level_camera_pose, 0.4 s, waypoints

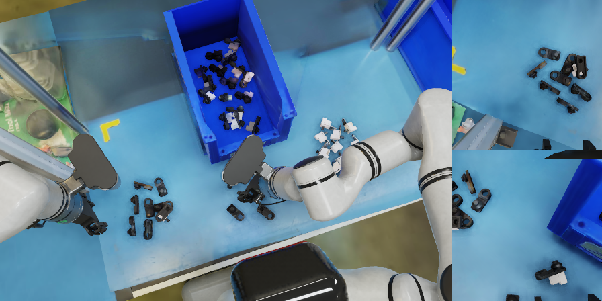R 56 850 164, -24 95 19, 57 -2 82, 59. L -261 758 80, 0 100 0, 59 0 -80, 44. Camera 908, 0 96 27, 100 0 0
R514712291476595519557498582059 L435690270500600500559500420044

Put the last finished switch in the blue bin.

R513715289474595517555500583060 L435690270500600500559500420045
